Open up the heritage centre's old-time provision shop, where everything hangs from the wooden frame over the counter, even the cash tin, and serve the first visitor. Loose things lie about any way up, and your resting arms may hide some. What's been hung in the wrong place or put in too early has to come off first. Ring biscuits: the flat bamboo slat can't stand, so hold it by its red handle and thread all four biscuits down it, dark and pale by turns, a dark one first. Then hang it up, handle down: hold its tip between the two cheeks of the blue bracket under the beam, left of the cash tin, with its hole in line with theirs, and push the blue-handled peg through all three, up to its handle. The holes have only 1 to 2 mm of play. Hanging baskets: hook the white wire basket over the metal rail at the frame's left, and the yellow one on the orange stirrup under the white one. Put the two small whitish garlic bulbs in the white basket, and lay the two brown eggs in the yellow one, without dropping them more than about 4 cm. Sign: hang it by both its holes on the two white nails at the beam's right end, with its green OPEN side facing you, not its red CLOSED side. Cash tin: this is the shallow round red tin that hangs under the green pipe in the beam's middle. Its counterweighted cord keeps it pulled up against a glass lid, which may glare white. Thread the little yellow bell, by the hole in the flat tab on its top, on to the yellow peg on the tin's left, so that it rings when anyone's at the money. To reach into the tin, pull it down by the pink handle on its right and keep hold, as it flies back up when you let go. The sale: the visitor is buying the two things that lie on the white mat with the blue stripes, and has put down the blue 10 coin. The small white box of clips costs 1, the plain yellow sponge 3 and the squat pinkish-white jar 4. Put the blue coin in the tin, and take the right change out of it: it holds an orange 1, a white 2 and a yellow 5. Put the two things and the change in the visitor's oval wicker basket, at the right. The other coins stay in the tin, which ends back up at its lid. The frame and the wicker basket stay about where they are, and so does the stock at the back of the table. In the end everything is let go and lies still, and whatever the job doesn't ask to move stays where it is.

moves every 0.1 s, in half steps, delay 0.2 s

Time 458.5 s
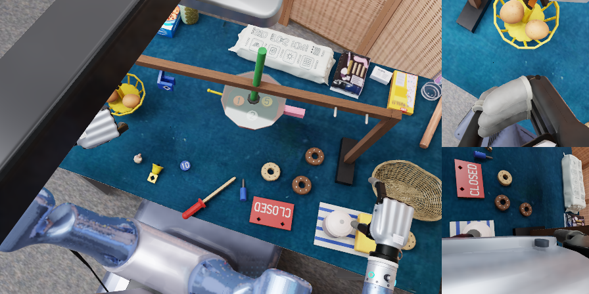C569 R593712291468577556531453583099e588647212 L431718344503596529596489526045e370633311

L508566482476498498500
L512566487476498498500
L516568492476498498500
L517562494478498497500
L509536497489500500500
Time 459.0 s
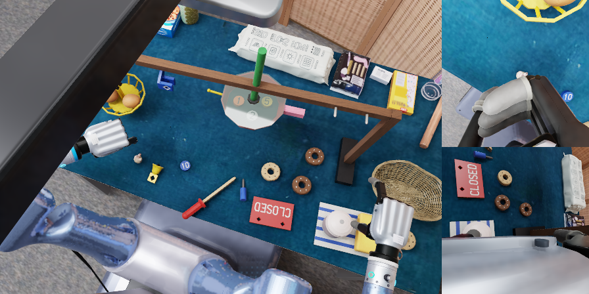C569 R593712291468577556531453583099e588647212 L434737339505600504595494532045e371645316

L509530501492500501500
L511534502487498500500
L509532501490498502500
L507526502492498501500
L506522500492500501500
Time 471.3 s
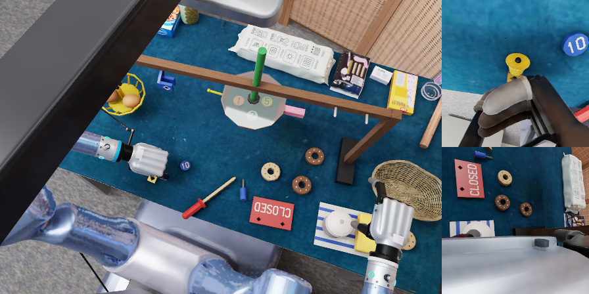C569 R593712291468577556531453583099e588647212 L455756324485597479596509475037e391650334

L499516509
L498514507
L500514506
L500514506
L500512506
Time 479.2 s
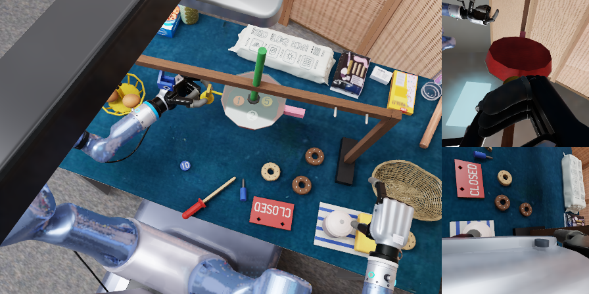C569 R593712291468577556531453583099e588647212 L498707364588461473534512593025e397667335

L512502498
L510500498
L508500499
L510500498
L508500499
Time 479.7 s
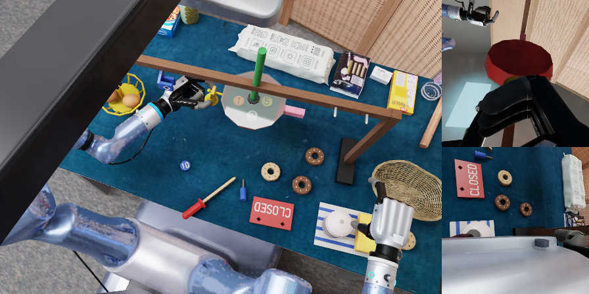C569 R593712291468577556531453583099e588647212 L501708363588461472534512593025e399668335

L503498501
hold
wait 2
R499508498496500499493 L501500502502498499524
R499514496492498496493 L501500502502498499524
R497516497492498496500 L470498511500500500515
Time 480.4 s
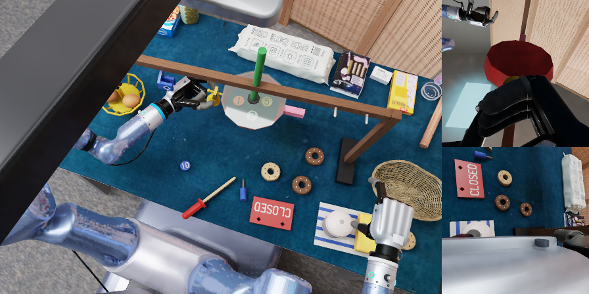C569 R593712291468577556531453583099e588647212 L502708362588461472534512593025e400669335

R497514499493498498500 L442498521501500502505
R497512499493498498500 L425504527
R499508498 L452504513
R499510496496500499500 L462512484514498508500
R499514496493500498500 L464514449525498510500
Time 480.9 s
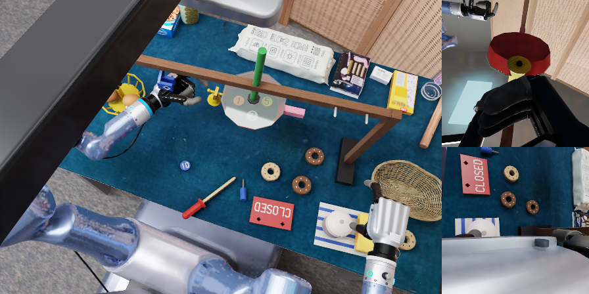C569 R593716291469581550529458586095e588646212 L492707366588461473534511594036e394665333

R497512499495500498500 L468514459517496506500
R497512499495498498500 L469510456520496508500
R497516497493498498500 L465510445528496513500
R499514496493498498500 L475510460515496507500
R499514498493500498500 L474508465516496509500
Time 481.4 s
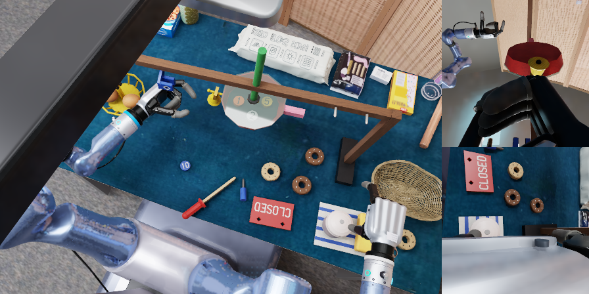C569 R593718290470583547528460588095e588646213 L485709358591474468532495595036e388669329

R499516496492498496500 L470506453529496515500
R497518497490498497500 L465506451530494517500
R499518496490498497500 L465504455528494518500
R497518497490498497500 L467500463528494519500
R498520494490498497500 L471498466528494519500
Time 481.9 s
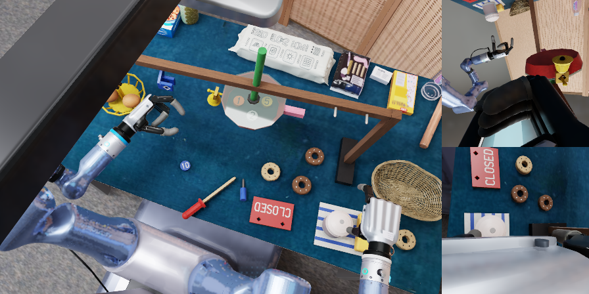C569 R592723289472587540525467591095e588645214 L477711345594497467531474592036e383675323

R496518495490498497500 L475494471528494519500
R499520496490498497500 L476494475527496520500
R497518497490498497500 L477492478527496520500
R499520496490500497500 L475494484529494521500
R497518497490500497500 L477494485530496519500
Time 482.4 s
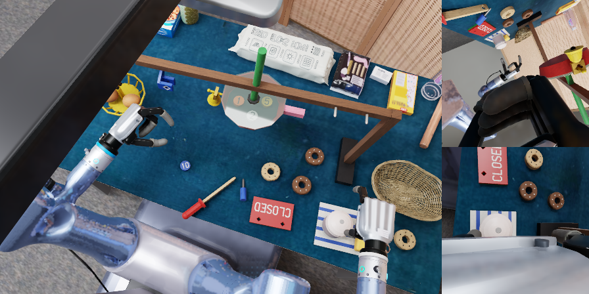C569 R591727288473590533523473593095e589645215 L472710338594521473533457584036e379677318

R496520495490498497500 L479494484530496519500
R496520495490498497500 L479496484530494519500
R499520496490498497500 L481498483530494517500
R497518497491498499500 L482502481531494516500
R496518495490498497500 L483504476533492514500
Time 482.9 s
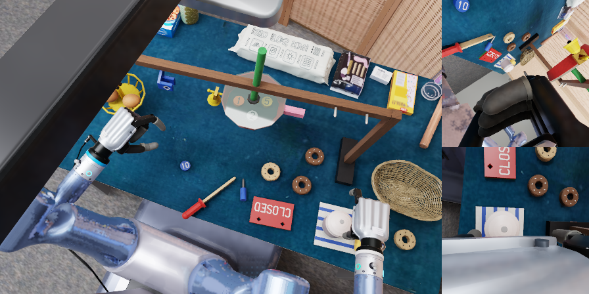C569 R591732287476594524521481596095e589645217 L466707333588546489540440569037e375678312

R496520495490498497500 L482508475531490514500
R497520497490498497500 L483510472531490516500
R497520497490498497500 L483510472530490519500
R495520498491498499500 L485512469528488519500
R494520496491500499500 L485510469528488519500
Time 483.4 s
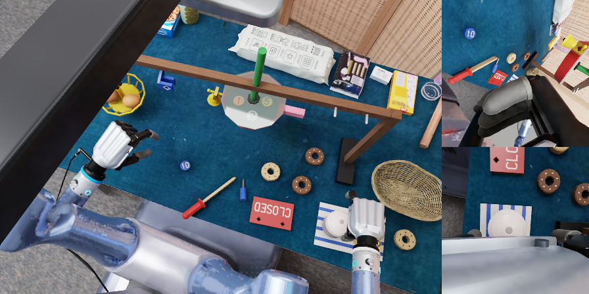C569 R591737287479596516519488598095e590645219 L462708327580559512546427551037e373684304

R494518496490500497500 L485510469527488520500
R497512497 L489508483515494512500
R497510499496498499500 L494508483510494511500
R497514497496498499500 L491506482516492515500
R497514497495498498500 L492506477514494514500
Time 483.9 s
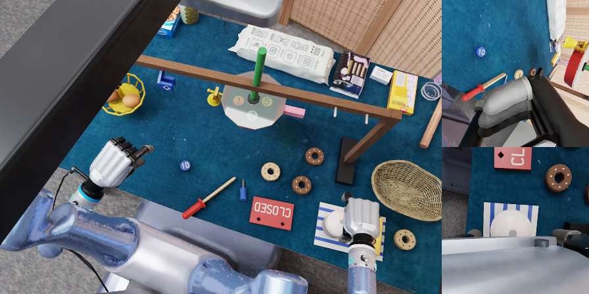C569 R590741286481598509518494598095e590645220 L459709321568565533553425539037e372688295

R499508498 L495506487507498508500
R497506499496500501500 L498506488506498506500
R497508499 L495506487510496509500
R499508498496500499500 L495504485510496511500
R499510498495500498500 L495504485510496511500
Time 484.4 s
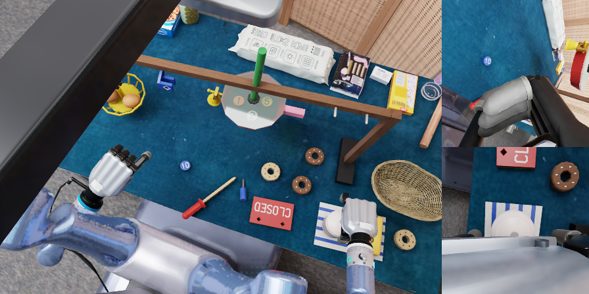C569 R589743285481598506517497599095e590646221 L457710318560567544558426534037e371689290

R495508498 L495506487508496510500
R496504499 L499506492504498505500
L501502496
hold
hold
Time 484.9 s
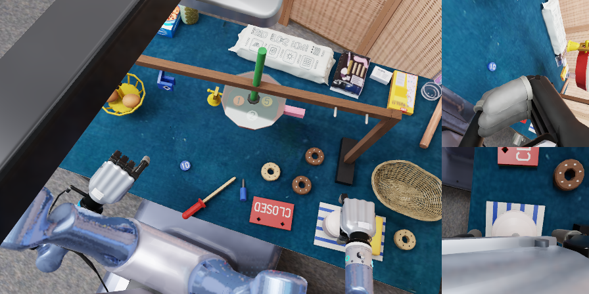C569 R589744285483598504517499599095e591646222 L456711316554567550562428530037e371690286

hold
R504518499
R508532497
R509532497
R503516497
R503514497
R506516498
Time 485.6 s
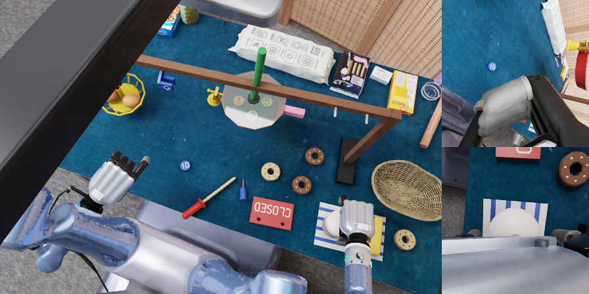C569 R590749285482598504517499599095e591651222 L456711316554567550562428530037e371690286

R506516498
R504514499
R503514497
R505516496
R505512496
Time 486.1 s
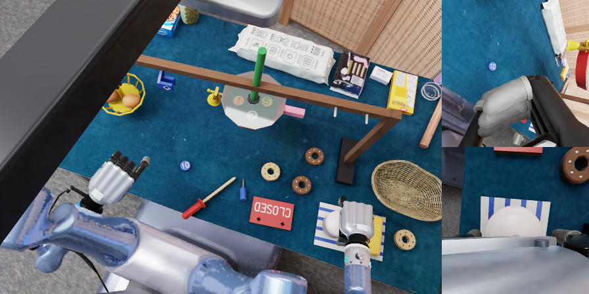C569 R591753285482598504517499599095e591654222 L456711316554567550562428530037e371690286

R501506497498500501460
R501502497498500501460
R500500500500500500460
R502500499499500498460
R502500499499500498460
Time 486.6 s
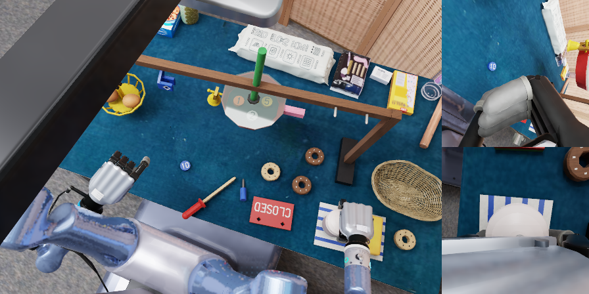C569 R592755285482598503517500599069e591655222 L456711316554567550562428530037e371690286

hold
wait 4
R513458512
R525414527
R557402541501504497490
R576420538499508498490
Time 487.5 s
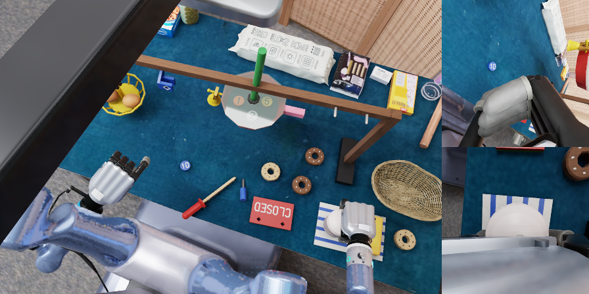C569 R593750285482598502517501599069e591650223 L456711316554567550562428530037e371690286

R588432538499514496490
R590436544499516496490
R579456541497520499490
R567472537497520499490
R559482534498520501490
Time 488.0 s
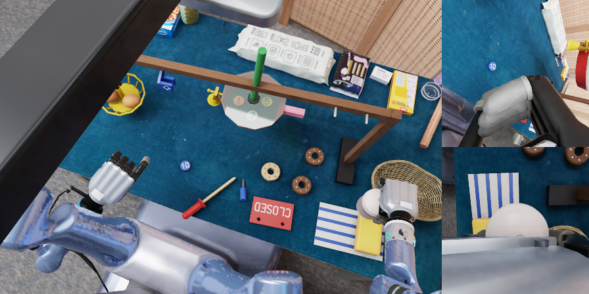C569 R613731295483599503528502596069e588631229 L456711316554567550562428530037e371690286

R541484525500514500490
R540500528502512499490
R549514535504514499490
R558516543504516499490
R534510528502510499490
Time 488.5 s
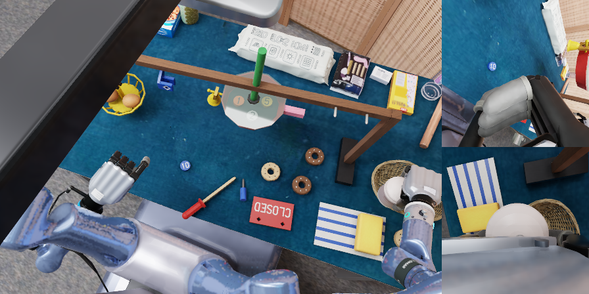C569 R625729301484599503541504591069e588630235 L456711316554567550562428530037e371690286

R523522528504508499490
R528542535504510501490
R531552538504510501490
R520532525502506499490
R508532516500504500490
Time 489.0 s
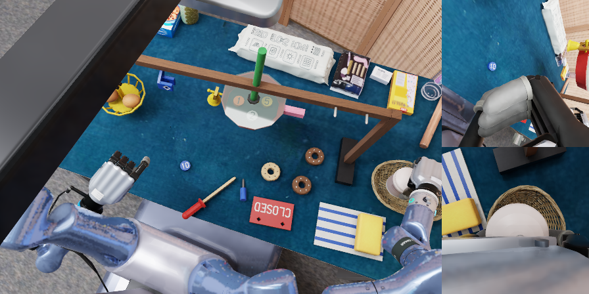C569 R636736310485599508551501586069e590639242 L456711316554567550562428530037e371690286

R510536516
R504536511502502499490
R500528506
R501522504
R503520501
